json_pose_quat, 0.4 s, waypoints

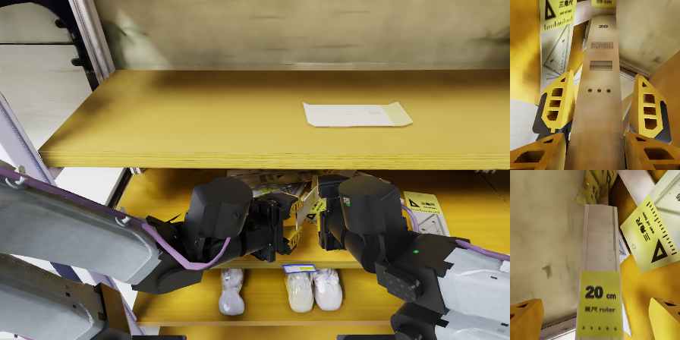R 244 -123 100, 90 19 -40, -39 -6 -92, 67. L 190 -62 120, 57 -76 -31, 48 -1 88, 35. Camera -155 6 526, 76 1 -65, 0 -100 -1
{"right": {"position": [0.244, -0.123, 0.100], "rotation": [0.431, -0.642, 0.534, -0.341], "gripper": 0.067}, "left": {"position": [0.190, -0.062, 0.120], "rotation": [0.581, 0.705, 0.399, 0.075], "gripper": 0.035}}

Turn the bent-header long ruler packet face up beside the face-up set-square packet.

{"right": {"position": [0.238, -0.108, 0.100], "rotation": [0.445, -0.631, 0.549, -0.320]}, "left": {"position": [0.189, -0.063, 0.121], "rotation": [0.583, 0.706, 0.395, 0.073], "gripper": 0.024}}
